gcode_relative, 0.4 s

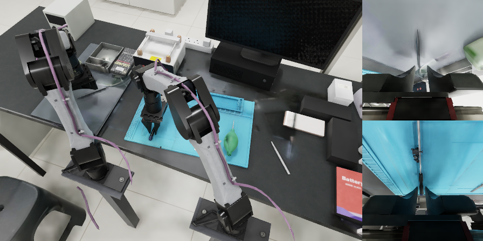R 219 130 17, -3 -2 -100, 11 -99 1, 21. L 310 445 50, 6 4 -100, 62 78 7, 33. Camera -199 -146 783, 53 21 -82, 36 -93 0

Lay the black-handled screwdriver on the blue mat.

T1 G91 G1 X-0.4 Y-1.5 Z1.2 A0.1 B0.1 C-0.1 S38.0
T2 G91 G1 X-0.7 Y0.3 Z0.2 A0.0 B0.0 C0.0 S33.7
